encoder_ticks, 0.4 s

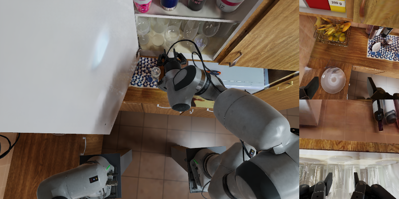R joints 52 -3 -31 -142 -134 153 -35, 566 -120 621, 88 0 -48, 0 100 0, 44. L joints 13 -50 24 -153 5 130 29, 345 526 760, 47 1 -88, 2 -100 0, 89. Camera 160 4 1496, 19 -1 -98, -6 -100 0
2638,2008,1698,435,524,3785,1652,44,2199,1476,2323,305,2105,3525,2381,89

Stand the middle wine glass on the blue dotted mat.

2628,2065,1685,490,483,3814,1701,44,2199,1476,2323,305,2105,3525,2381,89
